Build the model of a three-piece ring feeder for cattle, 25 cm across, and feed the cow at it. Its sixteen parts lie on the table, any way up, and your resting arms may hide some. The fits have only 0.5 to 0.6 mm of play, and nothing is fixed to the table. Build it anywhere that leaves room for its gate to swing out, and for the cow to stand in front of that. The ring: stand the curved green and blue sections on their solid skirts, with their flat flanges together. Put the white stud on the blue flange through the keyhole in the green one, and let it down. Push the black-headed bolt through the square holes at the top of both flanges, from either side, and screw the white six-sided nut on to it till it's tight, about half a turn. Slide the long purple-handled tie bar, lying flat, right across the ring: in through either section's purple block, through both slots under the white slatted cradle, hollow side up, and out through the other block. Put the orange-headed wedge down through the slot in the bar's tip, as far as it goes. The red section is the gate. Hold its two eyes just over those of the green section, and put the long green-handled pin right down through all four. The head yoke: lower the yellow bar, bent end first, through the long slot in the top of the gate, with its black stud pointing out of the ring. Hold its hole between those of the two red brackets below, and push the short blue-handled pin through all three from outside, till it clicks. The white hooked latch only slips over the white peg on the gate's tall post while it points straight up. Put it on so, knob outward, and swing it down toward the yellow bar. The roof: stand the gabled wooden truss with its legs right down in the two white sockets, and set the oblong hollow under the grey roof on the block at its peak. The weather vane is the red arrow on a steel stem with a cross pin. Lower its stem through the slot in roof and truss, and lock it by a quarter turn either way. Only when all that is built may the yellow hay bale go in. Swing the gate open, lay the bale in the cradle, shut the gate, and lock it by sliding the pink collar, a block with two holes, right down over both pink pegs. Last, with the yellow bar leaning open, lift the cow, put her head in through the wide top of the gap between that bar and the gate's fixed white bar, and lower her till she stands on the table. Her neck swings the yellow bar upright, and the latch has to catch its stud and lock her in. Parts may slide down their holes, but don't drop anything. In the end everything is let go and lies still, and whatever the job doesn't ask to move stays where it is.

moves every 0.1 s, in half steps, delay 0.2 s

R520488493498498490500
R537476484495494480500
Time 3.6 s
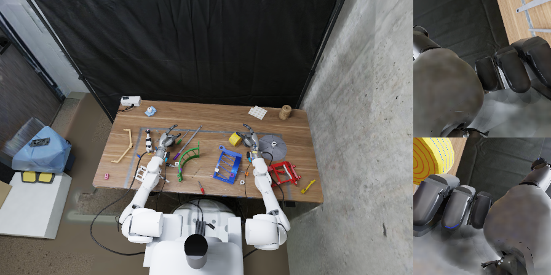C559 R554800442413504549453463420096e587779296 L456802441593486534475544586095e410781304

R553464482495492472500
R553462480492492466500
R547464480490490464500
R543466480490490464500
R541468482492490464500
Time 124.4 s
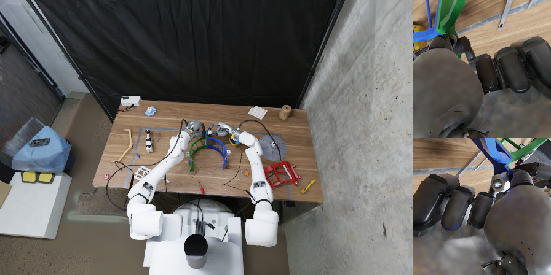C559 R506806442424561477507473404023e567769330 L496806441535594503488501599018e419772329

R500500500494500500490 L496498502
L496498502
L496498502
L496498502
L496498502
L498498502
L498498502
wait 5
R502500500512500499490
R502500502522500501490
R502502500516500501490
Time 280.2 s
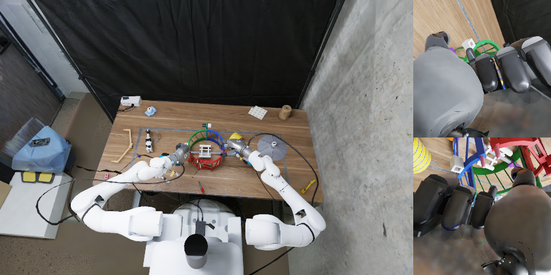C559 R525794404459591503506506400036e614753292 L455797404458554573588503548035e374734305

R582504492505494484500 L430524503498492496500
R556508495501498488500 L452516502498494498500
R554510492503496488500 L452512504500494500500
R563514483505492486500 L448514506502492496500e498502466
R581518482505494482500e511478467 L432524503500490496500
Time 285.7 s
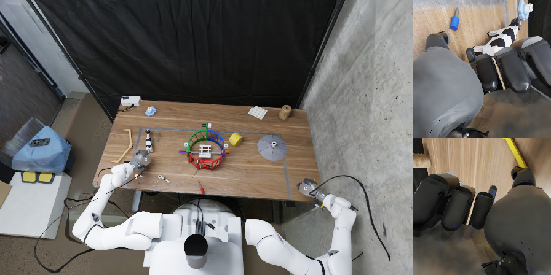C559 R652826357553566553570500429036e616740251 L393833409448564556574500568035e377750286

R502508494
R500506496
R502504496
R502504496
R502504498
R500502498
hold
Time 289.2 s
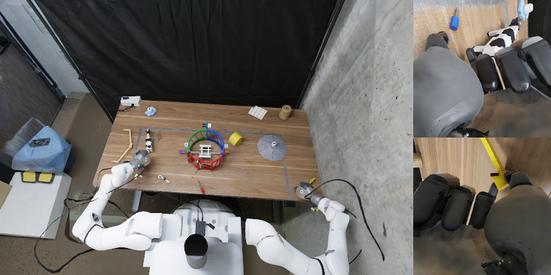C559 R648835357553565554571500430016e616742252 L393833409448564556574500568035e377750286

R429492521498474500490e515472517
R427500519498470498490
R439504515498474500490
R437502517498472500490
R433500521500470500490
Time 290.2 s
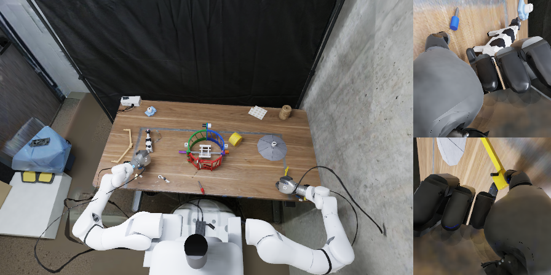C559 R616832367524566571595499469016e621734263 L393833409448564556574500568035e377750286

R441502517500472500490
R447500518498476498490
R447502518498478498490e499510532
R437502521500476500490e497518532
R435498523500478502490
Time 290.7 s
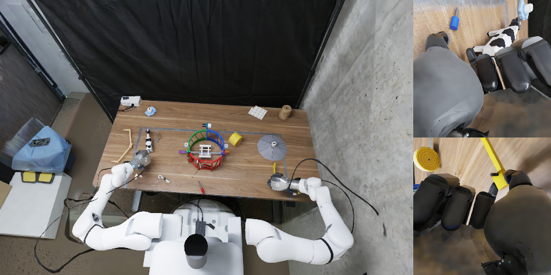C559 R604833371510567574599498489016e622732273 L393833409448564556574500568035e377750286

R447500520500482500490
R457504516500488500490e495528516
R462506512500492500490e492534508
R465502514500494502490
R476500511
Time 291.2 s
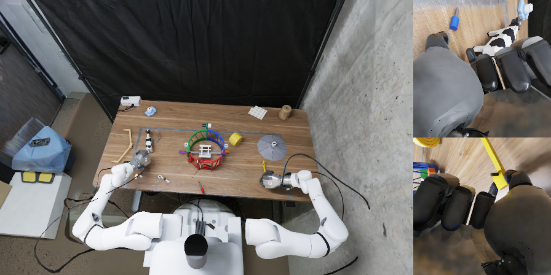C559 R591834375500567574600498502016e622736279 L393833409448564556574500568035e377750286

R486508505
R492514502
R494516500
R498516502
R498516502
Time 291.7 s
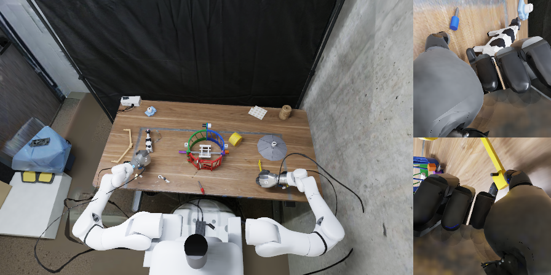C559 R588835376498567574600499504016e621740280 L393833409448564556574500568035e377750286

R496516502
R498510502
R500504502
hold
hold
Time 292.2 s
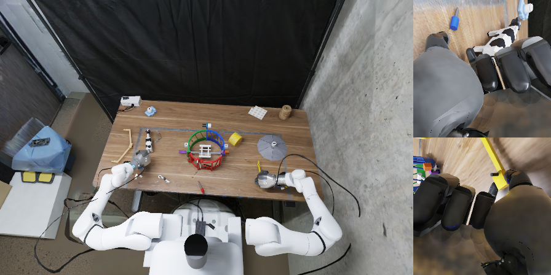C559 R587838377498567574600499504016e620743281 L393833409448564556574500568035e377750286

hold
R502506500502498500490
R504512500
R502512498
R500510500
R500506500500500500528
R500502500500500500528
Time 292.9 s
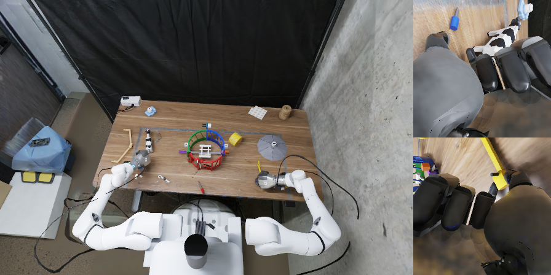C559 R588840377497566575600498505016e620744281 L393833409448564556574500568035e377750286

R500500500500500500520
hold
hold
hold
hold
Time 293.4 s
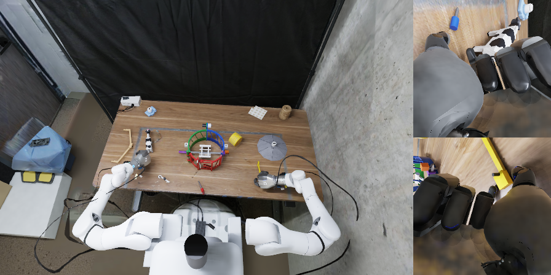C559 R587840377497566575600498505038e620742280 L393833409448564556574500568035e377750286

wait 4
R501484482
R500470466
R502462452
R501460444
R502476462e502482462
R501492484e499504480
hold
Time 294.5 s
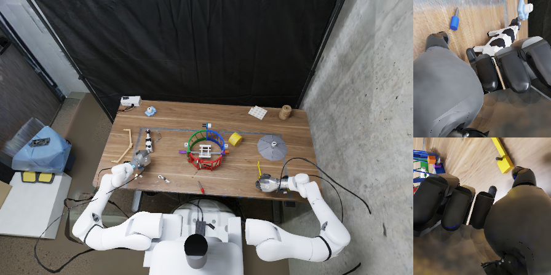C559 R588832368497566575600498505038e622734274 L393833409448564556574500568035e377750286

R496498500
hold
hold
hold
hold
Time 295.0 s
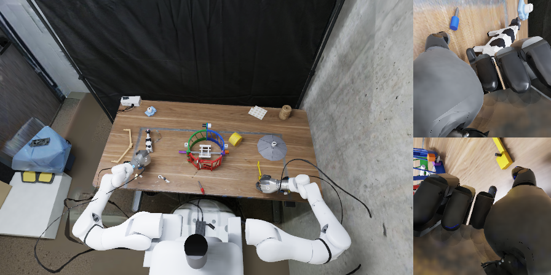C559 R588832367497566575600498505038e622735272 L393833409448564556574500568035e377750286

R492496500502500504500e500504498
R470490505505504516500e498510492
R440478511507510530500e495518486
R423466518510516542500e491526478
R415446528514522551500e489532472
R422430538517530557500e485538469
R440418545519536561500e480540465
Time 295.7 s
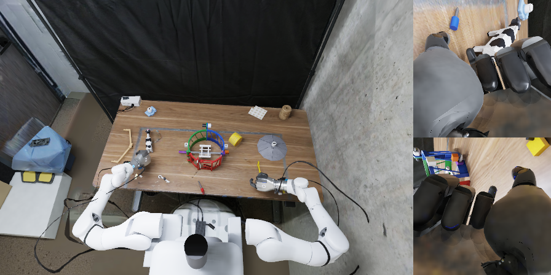C559 R573823372488557581596528495038e620740268 L393833409448564556574500568035e377750286

R466416550519542563500e478544465
R500422550517548563500e474544465
R532432547513552561500e472544465
R556448540511554556500e470540467
R571468531506552550500e471538471
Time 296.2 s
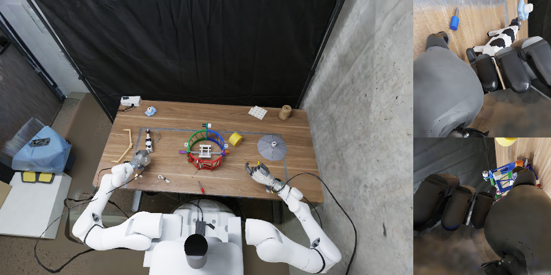C559 R569801386496537593559576472038e615750260 L393833409448564556574500568035e377750286

R575490517502546544500e473532475
R568504509500540536500e477526481
R552510502499530526500e481520487
R530510499499518514500e488512493
R512506499500508506500e494506496
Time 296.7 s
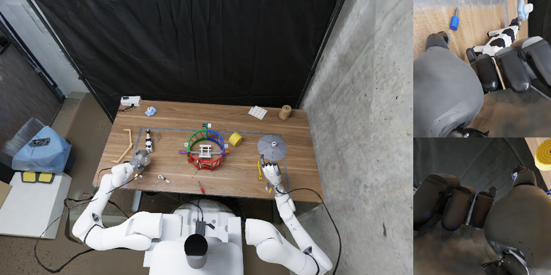C559 R587797390519537591515590460038e609757254 L393833409448564556574500568035e377750286

hold
hold
hold
hold
hold
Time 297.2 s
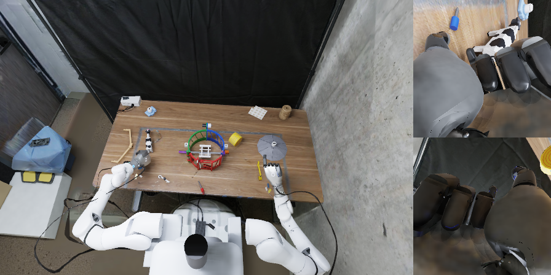C559 R588798390522538590511591459038e607758253 L393833409448564556574500568035e377750286

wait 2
R502494502500502502500e500500500
R510482506504508510500e496504498
R521464511509516522500e490512496
R531454513511524532500e482520495
R539450510512532540500e476526493
R546456504512536547500e472530493
R550472498511538556500e466534496
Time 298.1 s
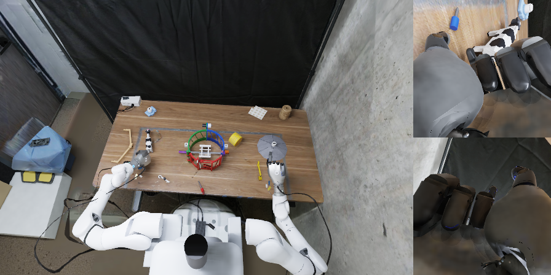C559 R596790393530537588484593466038e604762253 L393833409448564556574500568035e377750286

R548494492507540560500e462538498
R535516484501540562500e458538500
R515536479495536564500e456538500
R491552478491530564500e456536502
R467562479489524563500e456534504
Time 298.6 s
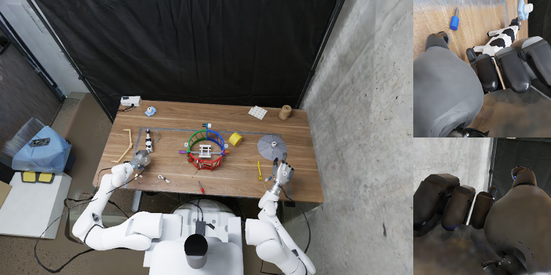C559 R609793389537555575430569484038e595770252 L393833409448564556574500568035e377750286

R445562480487516559500e458530506
R427556483486510553500e460526506
R421546488488506545500e464524508
R426534491490502537500e470520509
R440520493491500528500e478514505
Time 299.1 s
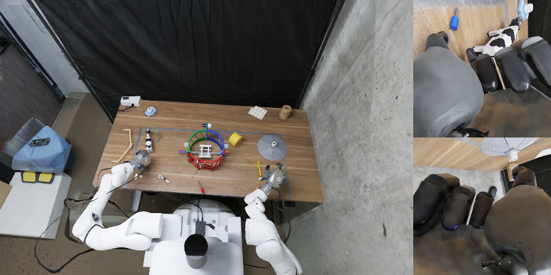C559 R596810383514577562404525490038e586777253 L393833409448564556574500568035e377750286

R462508496497500516500e486508503
R482498501500500506500e494504502
R494498502
R498496502
hold
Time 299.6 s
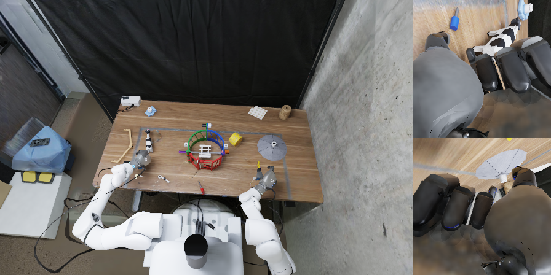C559 R588813382504581559401512490038e582780254 L393833409448564556574500568035e377750286

hold
R502516490492502506500e496502500
R503548468479508519500e482508503
R500550464475510521500e478512505
R503520482488506511500e486508507
R504496500
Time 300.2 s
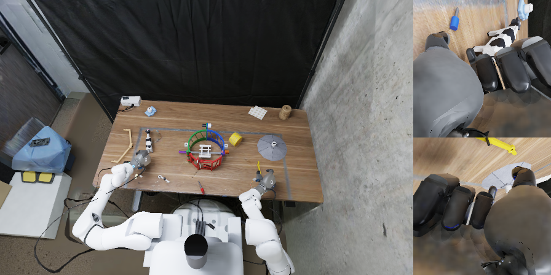C559 R587821377497588548400501492038e580780254 L393833409448564556574500568035e377750286

R502496502
hold
hold
R502510500
R502520500
R502526496
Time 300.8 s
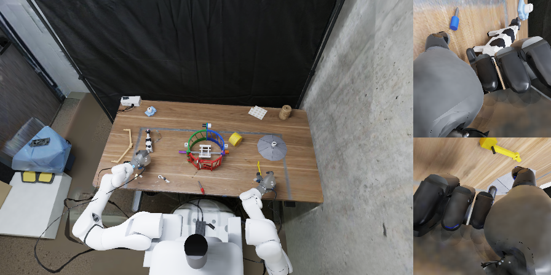C559 R588821377496587548400500493038e578781254 L393833409448564556574500568035e377750286

R500518496e474508491
R500514496498502498500e467510489
R494522494
R496522496
R500516500
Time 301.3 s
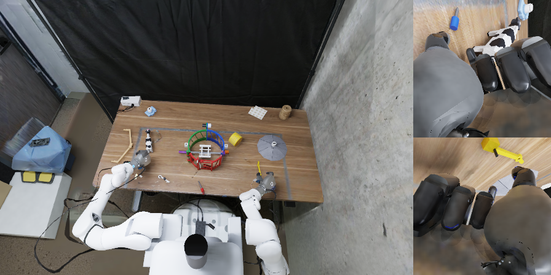C559 R588825377497588548400500494038e575782253 L393833409448564556574500568035e377750286

R500514500e476504491
R500510498e476504491
R496512494
R498506496
hold
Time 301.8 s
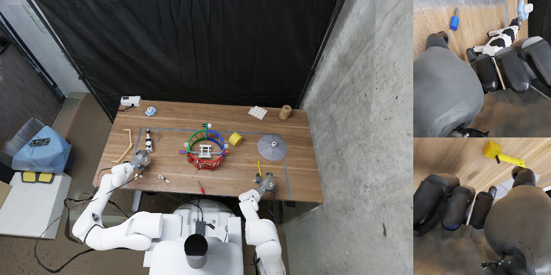C559 R588827377498588548400500494038e572783252 L393833409448564556574500568035e377750286

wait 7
R500518500
R500536500500498500500
R498542498498498500490
R500536498498498500489
R500526502500500500495e480504497
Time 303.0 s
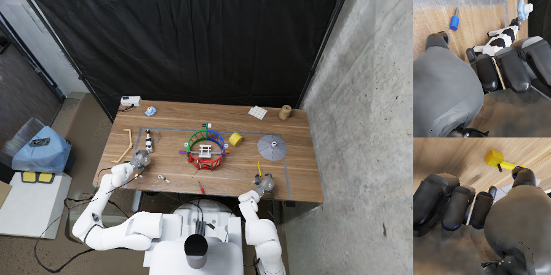C559 R588833377497588547400500493035e571783251 L393833409448564556574500568035e377750286

R500520502e476504495
R498520498
R502518500
R502512500
R502510502
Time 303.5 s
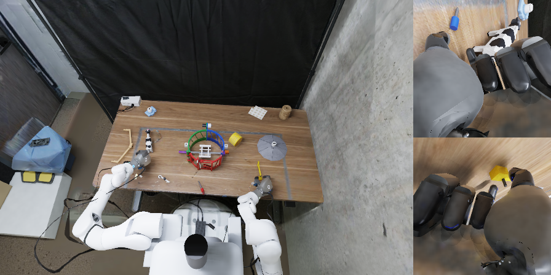C559 R587839377497588547400500493030e568783251 L393833409448564556574500568035e377750286

R502510502
R502512502e484502499
R500504502500500500471e486502499
R500502500500500500471
R504500500500500500486
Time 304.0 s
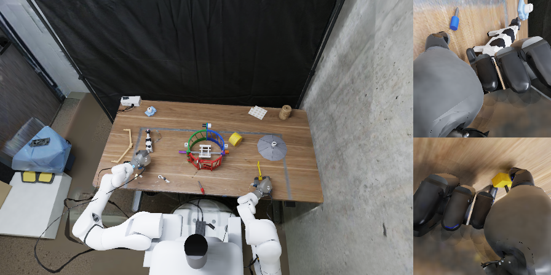C559 R587841377497588547400500493016e567784251 L393833409448564556574500568035e377750286

R502500500500500500486
R502498500500500500486
R502498500
R502500500
R502500502
hold
L490512510
L481522521
L477524527500500500487
L481516527502500500487
L487512523502500500495
